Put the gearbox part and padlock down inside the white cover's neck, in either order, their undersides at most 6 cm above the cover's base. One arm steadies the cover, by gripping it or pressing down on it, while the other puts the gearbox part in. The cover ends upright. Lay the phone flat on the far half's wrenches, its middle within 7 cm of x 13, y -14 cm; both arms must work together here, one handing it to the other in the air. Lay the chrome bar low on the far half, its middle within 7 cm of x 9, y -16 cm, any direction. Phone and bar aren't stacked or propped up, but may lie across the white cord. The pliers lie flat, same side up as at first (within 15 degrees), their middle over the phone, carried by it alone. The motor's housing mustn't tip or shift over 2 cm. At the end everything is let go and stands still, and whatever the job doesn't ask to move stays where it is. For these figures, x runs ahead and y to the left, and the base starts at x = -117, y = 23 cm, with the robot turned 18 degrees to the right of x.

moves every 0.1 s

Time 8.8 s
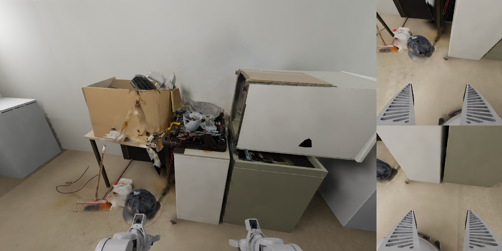C528 R570717350502587549600498499118e556609232 L450713353499586551600501500119e440609233 E500530

R495475501504498501500 L505476501503501500500 E504500
R489451503508496501500 L511453501507503499500
R485442500509495501495 L513443498508504499493
R485443497509495502495 L512445496508504499493
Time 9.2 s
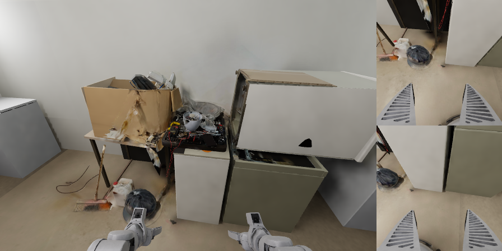C528 R567698352499581558600499503115e558608224 L454695355502581559600500496114e440608226 E500530

R485442498509495502494 L513444497508504499493
R484442498509495502500 L513444497508504499500
R484442498509495502495 L513444497508504499495
R484442498509495502500 L514444497507504499500
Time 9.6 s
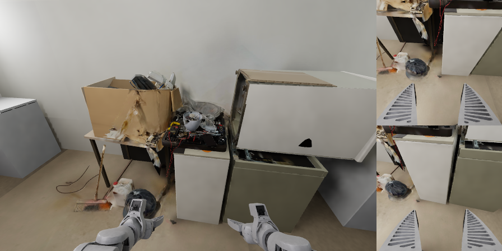C528 R562674353493572569600500510108e560605214 L460672355507573568600500491107e438606218 E500530

R483442498510495502494 L514444497507504499494
R483442499510495502500 L514443498508504499500
R483440500510495502495 L514443498508504499494
R483439501510495502500 L514443498508504499500
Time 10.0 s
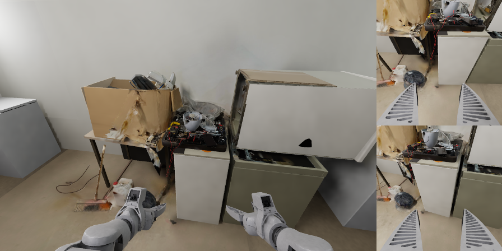C528 R556649354487561578599501516102e562603207 L465649355511565575599500486099e436604214 E500530

R484440501509495502495 L514443499508504499495
R485441500509495502500 L515443499508504498500
R487441501510495501495 L515443499508504498494
R486441501510495501500 L515442499508504499500
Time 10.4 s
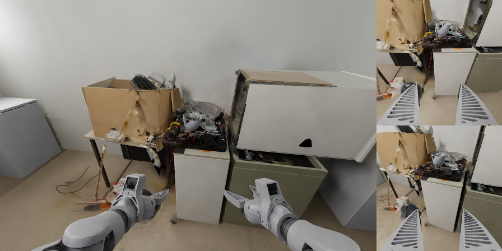C528 R550625355481550585597500522095e564601204 L470626355516556581598500481092e435604214 E500530

R491464500506497501500 L510464500505503500500
R497488499 L504487500
R500501498
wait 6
B505500500
B510500500
B515499500
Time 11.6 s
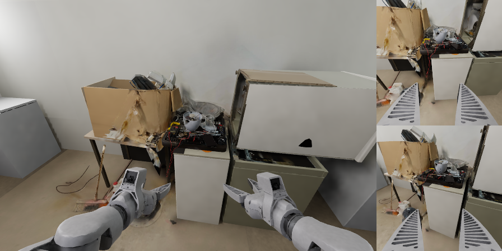C528 R548619356479547586597500524094e565601204 L472620355518553583598500479091e434604217 E500530

B519499500
B521499500
B521498500
B522498500
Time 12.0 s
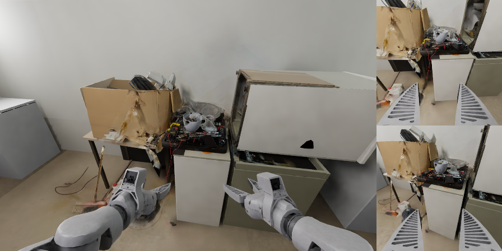C528 R548621355478547586597500525094e566603204 L472621354517553583598500479091e435606215 E500530

B522498499
B522497499
B522497500
B522497500
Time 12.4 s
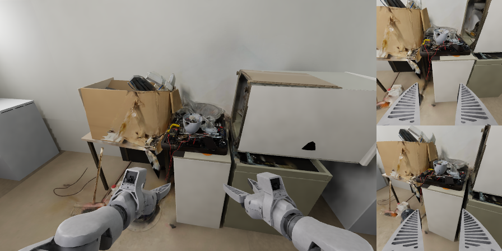C529 R544620352479547586597500524094e561602200 L468620351518553583598500479091e430605213 E500530

B522497499
B522497499
B522497499
B522497499
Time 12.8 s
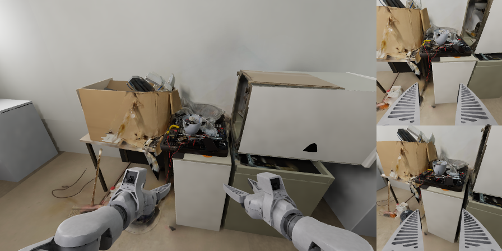C528 R543619358478547586597500525094e561600207 L467619357517553583598500479091e430604218 E500530

B522497499
B522497500
B522496500
B522496499
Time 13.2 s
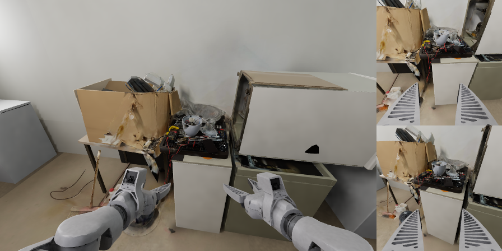C528 R549620355479547586597500524094e566601203 L472620354518553583598500479091e435604216 E500530

B522496499
B522497499
B522497499
B522497500
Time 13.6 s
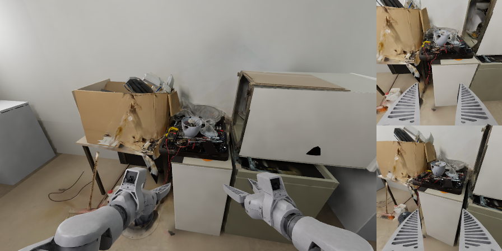C528 R549618356478547586597500525094e568600205 L473619355517553583598500480091e437603216 E500530

B522497500
B522497499
B522497499
B522497499
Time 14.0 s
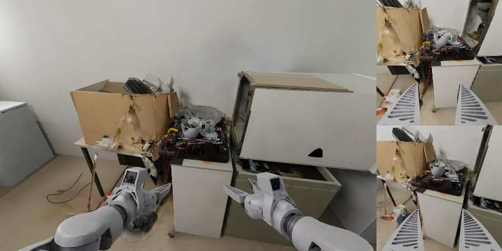C529 R546620354479547586597500524094e563602203 L470621354518553583598500478091e432605215 E500530

B522496499
B522496500
B522496500
B522497499
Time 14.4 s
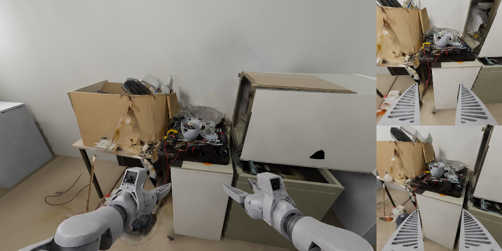C529 R548621350479547586597500524094e564603199 L472622351518553583598500478091e434606212 E500530

B522497499
B522497499
B521497499
B521497500
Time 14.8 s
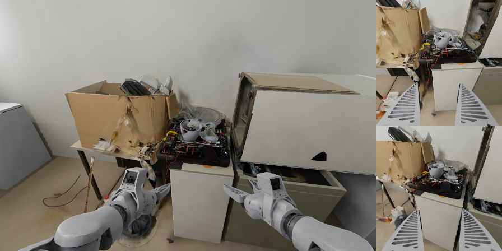C528 R547619356479547586597500524094e563601204 L470620356518553583598500478091e432604217 E500530

B521497500
B522497499
B522497499
B522496499
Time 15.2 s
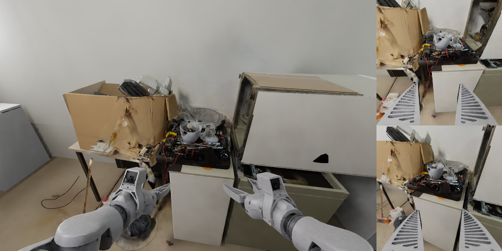C529 R546619354479547586597500524094e563601202 L470620353518553583598500479091e432604214 E500530

B522496500
B522496500
B522497499
B522497499
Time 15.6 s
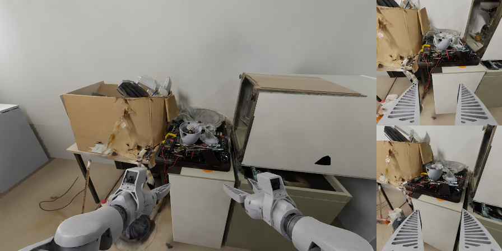C529 R547621354479547586597500524094e563602202 L470621354518553583598500478091e432605215 E500530

B522497499
B522497499
B522497500
B522497500
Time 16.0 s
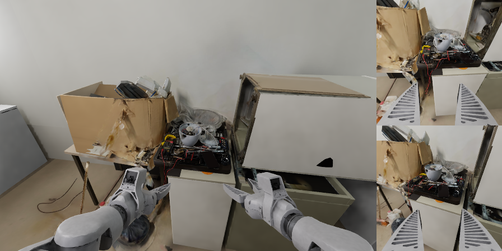C528 R547619357477547585597500526094e566600206 L471619355517553583598500480091e435603216 E500530

B522497499
B522497499
B522496499
B522496499
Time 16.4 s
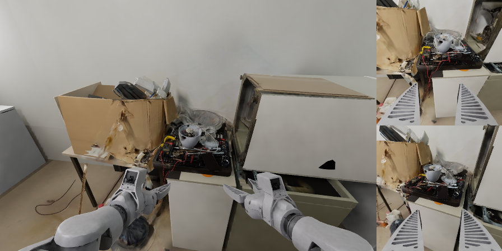C528 R548619356478547586597500525094e565600204 L471619355518553583598500479091e434603216 E500530

B522496499
B522497500
B522497500
B522497499
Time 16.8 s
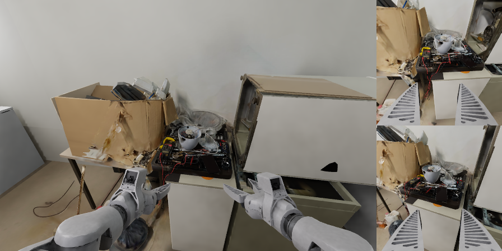C529 R544620357480547586597500523094e559602205 L468620357519553583597500477091e428605219 E500530

B522497499
B522497499
B522497500
B522497500
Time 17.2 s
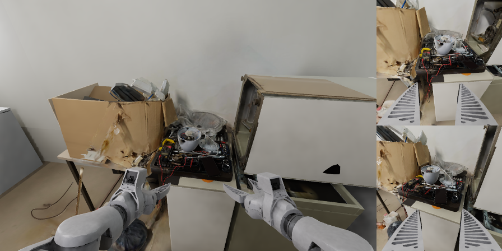C528 R547616354481547586598500522094e560598202 L470617356520553582597500477091e430601218 E500530

B522497499
B522497499
B522496499
B522496499
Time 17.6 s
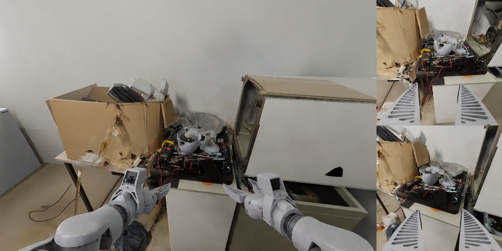C528 R548619355479547586597500524094e564601204 L471620355518553583598500478091e433604216 E500530

B522496500
B522497499
B522497499
B522497499
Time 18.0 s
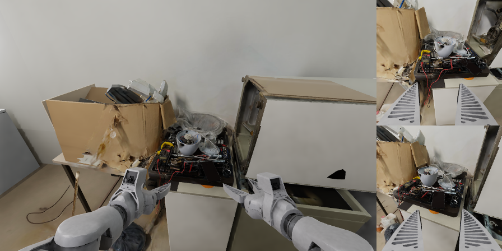C529 R547621354479547586597500524094e564602202 L471621354518553583598500479091e434605215 E500530

B522497500
B522497500
B522497499
B522497499
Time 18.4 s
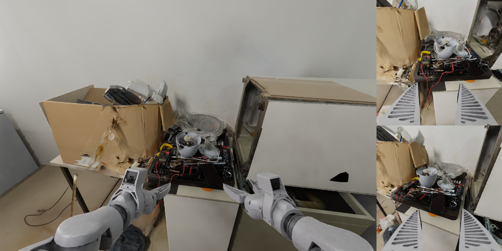C529 R548621354478547586597500525094e565603203 L471621354518553583598500479091e434606215 E500530

B522497499
B522496500
B522496499
B522496499
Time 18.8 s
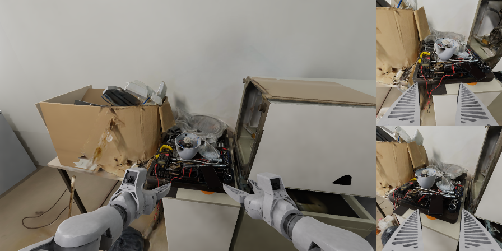C528 R542618358479547586597500524094e558599206 L466618358518553583598500478091e428602219 E500530

B522497499
B522497499
B522497499
B522497500
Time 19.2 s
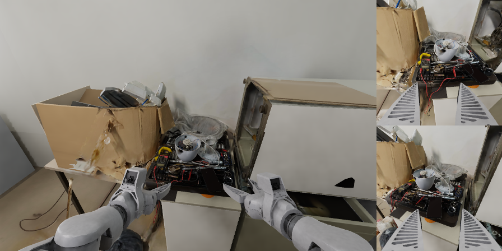C528 R551620356478547586597500524094e568601204 L475620355518553583598500479091e438604216 E500530

B522497500
B522497499
B522497499
B522497499
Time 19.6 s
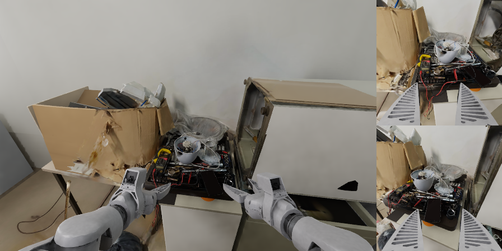C528 R547620355478547586597500524094e564601203 L470620354518553583598500479091e433605215 E500530

B522497499
B522496500
B522496500
B522496499
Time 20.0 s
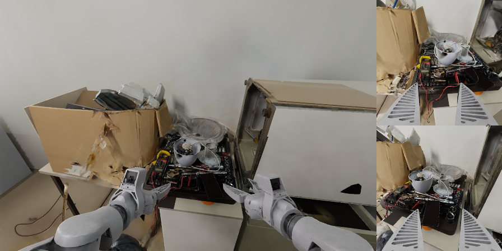C528 R547619356478547586597500525094e565600205 L471619355517553583598500479091e434604216 E500530

B522497499
B522497499
B522497499
B522497499
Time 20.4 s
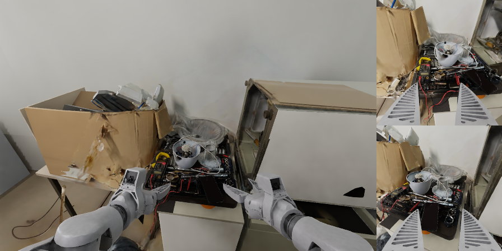C528 R547617354479547586597500524094e563599202 L471617354518553583598500478091e433602215 E500530

B522497499
B522497500
B522497500
B522497500
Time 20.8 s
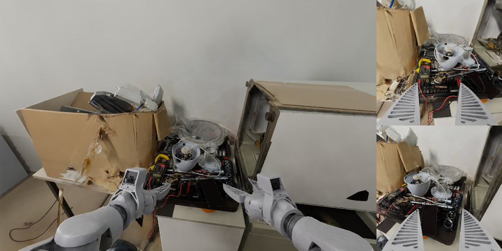C528 R547618355479547586597500524094e563600204 L470619355518553583598500478091e432603217 E500530

B522497499
B522496499
B522496499
B522496499
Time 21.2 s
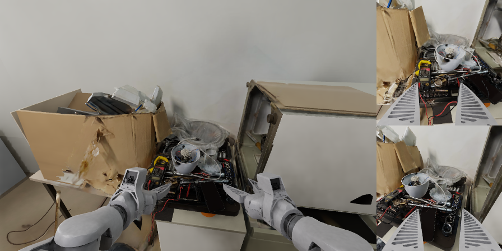C528 R549619357479547586597500524094e566601205 L472620356518553583598500479091e435604218 E500530

B522497499
B522497499
B522497500
B522497500
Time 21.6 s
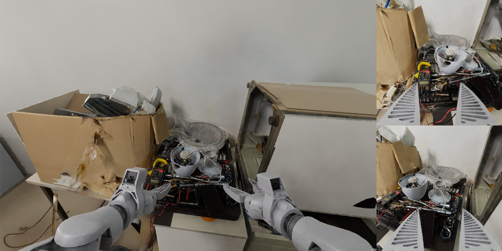C528 R548618355479547586597500524094e564600204 L471619355518553583598500478091e433603217 E500530

B522497499
B522497499
B522497499
B522497500
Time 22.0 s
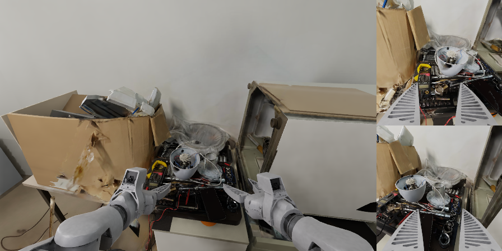C528 R547620355479547586597500523094e562601203 L470620355519553583598500478091e431604217 E500530

B517497500
B512497500
B507497500
hold
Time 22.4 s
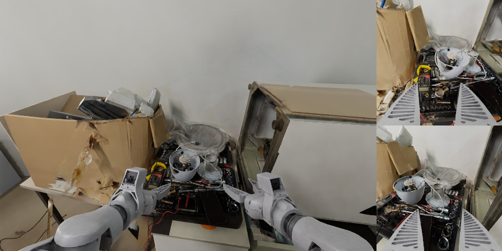C529 R544620352479547586597500524094e560601201 L467620352518553583598500478091e429604213 E500530

hold
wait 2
R488518496496501499500
R475536493491502498500
R471546493489502497500
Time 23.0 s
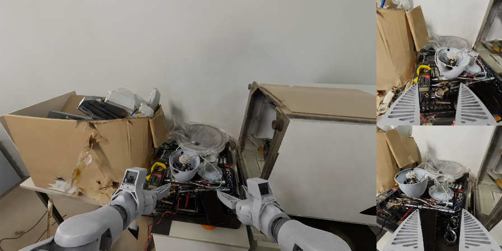C529 R537629350481554582597500523094e557602201 L467620352518553583598500478091e429604213 E500530

R473545495490502497500
R473545494490502497500
R472545494490503497500
R484526498494502499500
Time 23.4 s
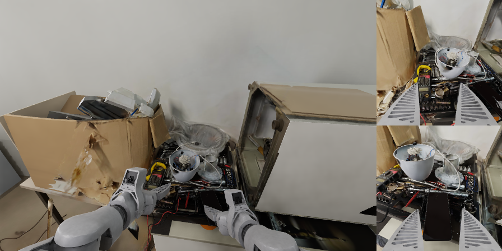C529 R526646346485565574598500520094e551603205 L467620352518553583598500478091e429604213 E500530

R495507501
R501499502
hold
hold
hold
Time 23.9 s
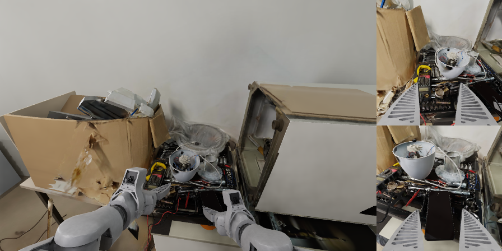C529 R525647347485566574598500520094e549603206 L467620352518553583598500478091e429604213 E500530

hold
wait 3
R500505500499500499500
R499508501497500499500
R499508501497500499500
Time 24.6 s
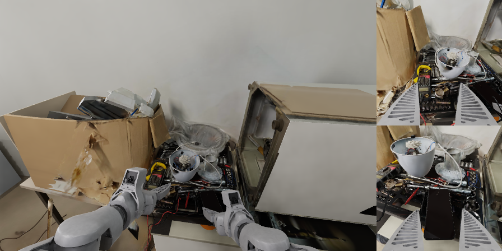C529 R525649347486568572598500520094e548604208 L467620352518553583598500478091e429604213 E500530

R498506502498500499500
R498507501498500499500
R498506501
R498505500498500500500
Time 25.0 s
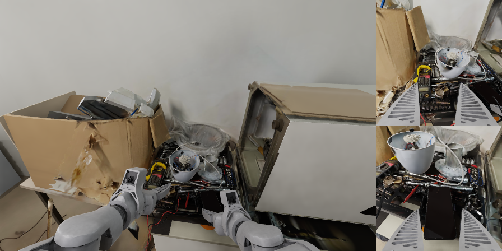C529 R525652347486570570598500520094e547604210 L467620352518553583598500478091e429604213 E500530

R499504501
R499503501
R499503501
R499502502
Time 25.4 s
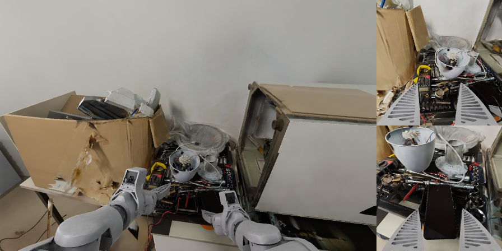C529 R525654347486571569598500520094e547605211 L467620352518553583598500478091e429604213 E500530

R499502502
R499502502
R498502501
R498501500
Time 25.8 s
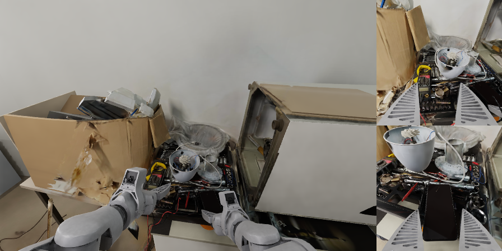C529 R525655348486571569598500520094e547605211 L467620352518553583598500478091e429604213 E500530

R498501500
R499502500
R499503500
R498503500e495499499
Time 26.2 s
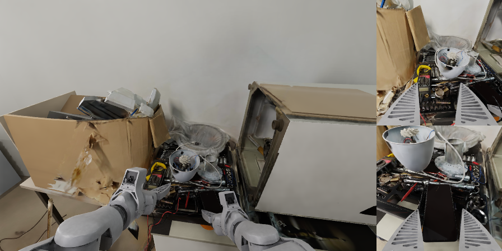C529 R525656348486571570598500520094e547605211 L467620352518553583598500478091e429604213 E500530

R498503499e495498499
R499502499
R499502499
R499503500
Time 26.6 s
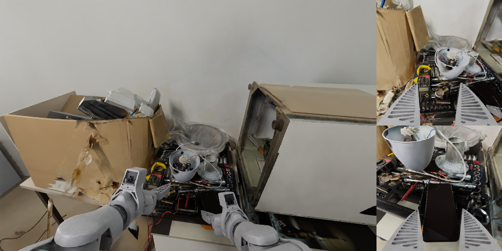C529 R524657348486571569598500520094e546604211 L467620352518553583598500478091e429604213 E500530

R499502500
hold
hold
hold
hold
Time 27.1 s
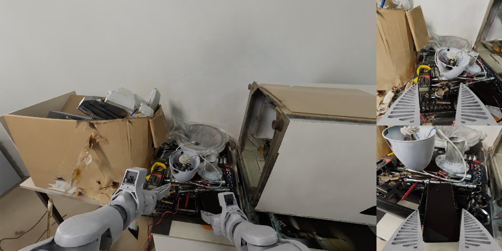C529 R524657348486570570598500520094e546604211 L467620352518553583598500478091e429604213 E500530

hold
R500500500499500500492
R500500500499500500492
R500500500500500500484
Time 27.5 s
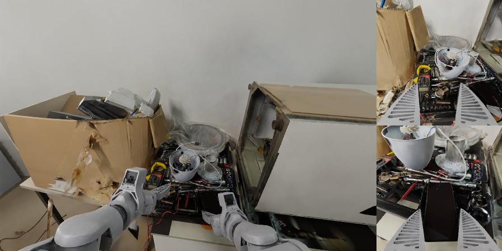C529 R524657348486571569598500520083e546604211 L467620352518553583598500478091e429604213 E500530

R500499500500500500484
R500499500500500500484
R500500500500500500484
R500500500500500500492
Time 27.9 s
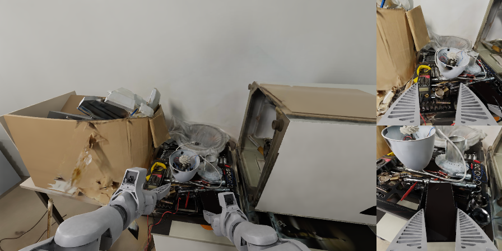C529 R524657348486571569598500519073e546604211 L467620352518553583598500478091e429604213 E500530

R500500500500500500492
R500500500500500500492
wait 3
R499486501
R498473502
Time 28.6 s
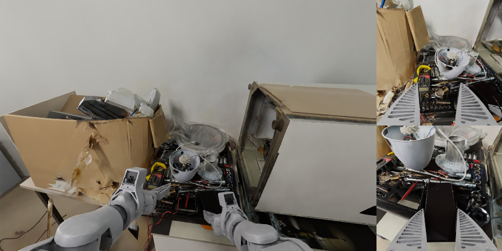C529 R524655348486572568598500520073e547605212 L467620352518553583598500478091e429604213 E500530

R495472506501491499490
R494481508502482498490
R498489508502477497490 L501504503501511501500
R498491509502476496490 L502509505502522502500
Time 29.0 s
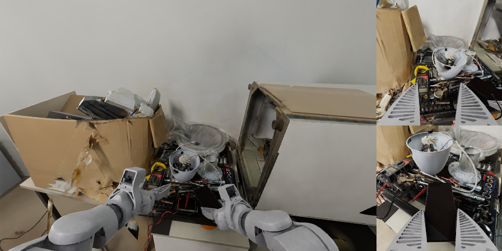C529 R520650349470570564590499543073e560608221 L467621353526553581595501469091e423602213 E500530

R496492510502476496490 L502512506503526504500
R495495510502475497490 L503513505503527504500
R494494512503475497490 L502513506502527504500
R493494512503475497490 L501512507503527504500
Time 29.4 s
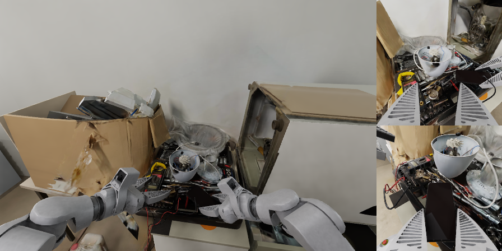C529 R516649351451571551570497571073e582608235 L469626354553552567577505436091e403592218 E500530

R491493513504476497490 L500510509503527504500
R488494514505476497490 L499510508503527505500
R482494514505475498490 L498508510504527505500
R481493516505475498490 L499507510504527504500
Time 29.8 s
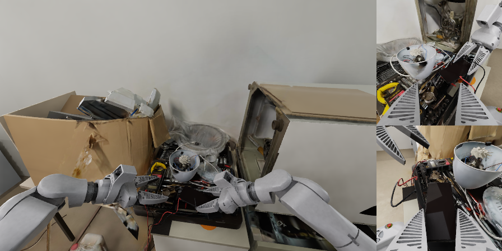C529 R510649354438570535542492591073e594602250 L471632356572553544546510412091e391584235 E500530

R480492518506476498490 L498506512504527504500
R479491519506476499490 L497504513505527503500
R478490520506476499490 L497501515506526503500e494474568
R477489521507476499490 L498501516506525504500e502474571
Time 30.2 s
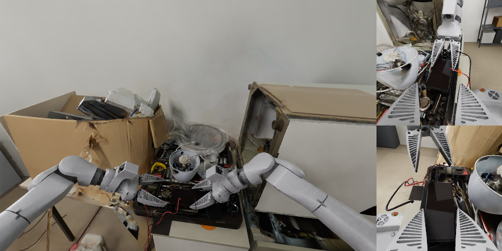C529 R501649358430570516508486599073e595597267 L473638356582555515509513401091e389578258 E500530

R485489517505486500490 L499502519505515503500
R495490512503495500490 L509504520504505501500
R499495503e507492506 L521510511e505497516
R499497500e509492504 L525512507e503495514
